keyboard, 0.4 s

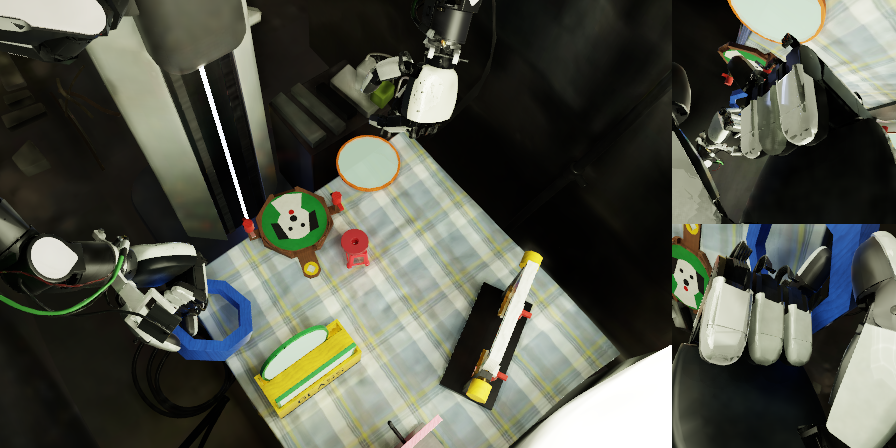R -219 826 216, -9 85 -52, -53 -48 -70, 17, tips 45 93 66, 46 50 71, 24 75 6, 38 73 -9, 50 73 -26. L 60 816 611, -94 33 -7, 26 57 -78, 33, tips 38 -101 72, 39 -42 75, 23 -73 11, 38 -72 -3, 48 -73 -18. Camera 924, 0 90 43, 100 0 0

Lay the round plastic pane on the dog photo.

R> x17 L> a18 f22 w22 i17 q23 j11 x3
